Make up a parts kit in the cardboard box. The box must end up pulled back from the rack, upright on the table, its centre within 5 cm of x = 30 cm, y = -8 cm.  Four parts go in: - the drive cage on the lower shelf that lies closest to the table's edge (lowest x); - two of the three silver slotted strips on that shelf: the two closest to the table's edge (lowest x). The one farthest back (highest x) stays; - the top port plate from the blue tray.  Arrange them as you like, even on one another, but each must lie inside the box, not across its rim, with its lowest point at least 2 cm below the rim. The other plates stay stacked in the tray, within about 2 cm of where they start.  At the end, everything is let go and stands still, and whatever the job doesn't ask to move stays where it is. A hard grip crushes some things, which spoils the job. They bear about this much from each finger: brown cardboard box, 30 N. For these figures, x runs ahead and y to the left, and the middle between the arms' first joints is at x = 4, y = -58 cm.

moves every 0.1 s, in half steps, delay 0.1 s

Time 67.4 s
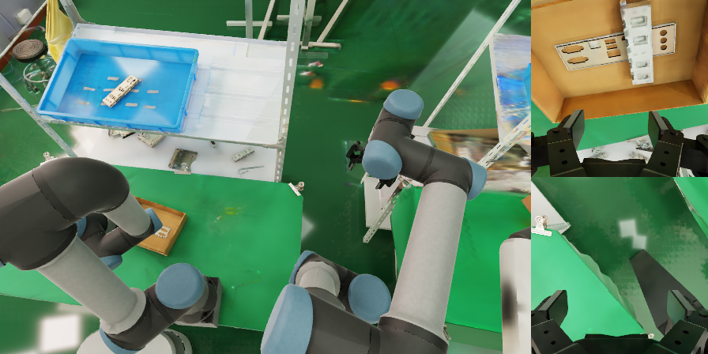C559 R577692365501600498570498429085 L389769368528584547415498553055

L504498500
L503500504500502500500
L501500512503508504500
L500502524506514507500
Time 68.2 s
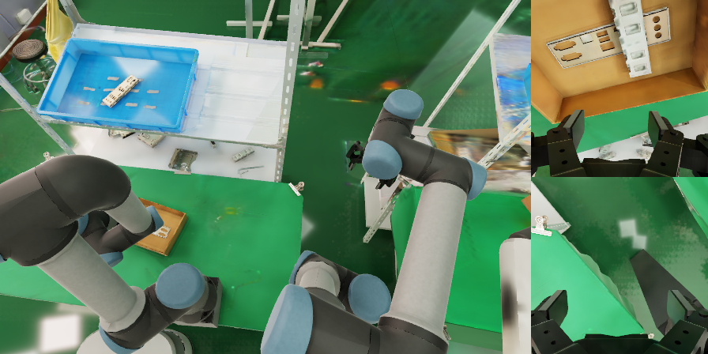C559 R577692365501600498570498429085 L389769372528584547421493561055

L505518615526562534500
L513520630529572541500
L522524645534578545500
L532528657537586548500
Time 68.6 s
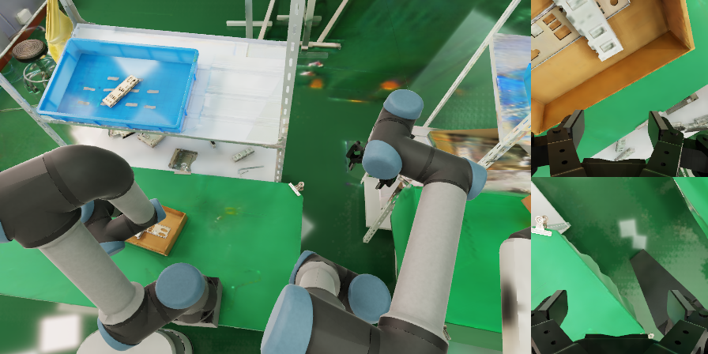C559 R577692365501600498570498429085 L390771384529583548440476577055

L543530666540590550500
L557534673543596554500
L570538679545598555500
L584542682548602558500
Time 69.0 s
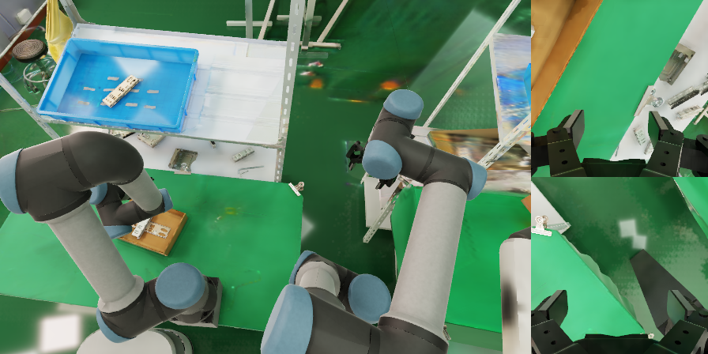C559 R577692365501600498570498429085 L395774404530581550479454586055

L600546681549604559500
L613548678553604561500
L626552673556604560500
L638554665556604560500
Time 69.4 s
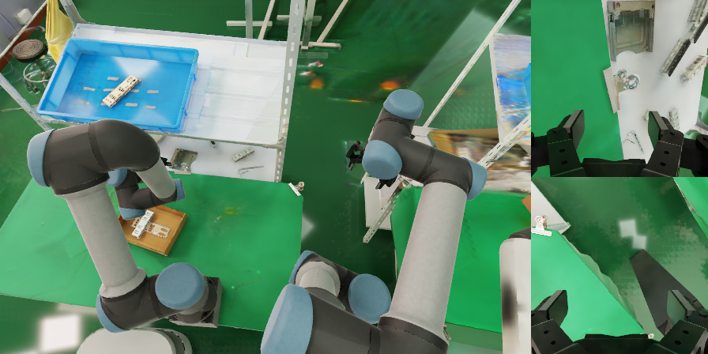C559 R577692365501600498570498429085 L406779425533578553528438574055

L650556655557602558500
L659556644557600558500
L665558634557596556500
L669558620558592554500
